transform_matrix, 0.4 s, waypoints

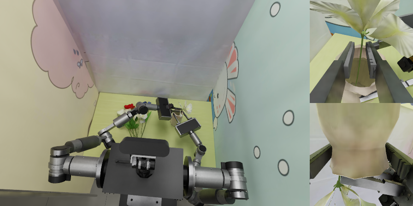R 463 -174 188, 86 49 -17, -49 87 0, 62. L 470 -183 220, 17 -90 -41, -97 -22 8, 16. Camera -89 -34 1335, 48 3 -88, 8 -100 1
right matrix: -0.145 -0.495 0.857 0.463 -0.079 0.869 0.488 -0.174 -0.986 0.003 -0.165 0.188; gripper: 0.062
left matrix: 0.162 -0.972 0.169 0.470 -0.381 -0.219 -0.898 -0.183 0.910 0.081 -0.406 0.220; gripper: 0.016

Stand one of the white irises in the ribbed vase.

right matrix: -0.145 -0.495 0.857 0.463 -0.079 0.869 0.489 -0.174 -0.986 0.003 -0.165 0.188; gripper: 0.021
left matrix: 0.175 -0.969 0.173 0.469 -0.386 -0.229 -0.894 -0.180 0.906 0.090 -0.414 0.222
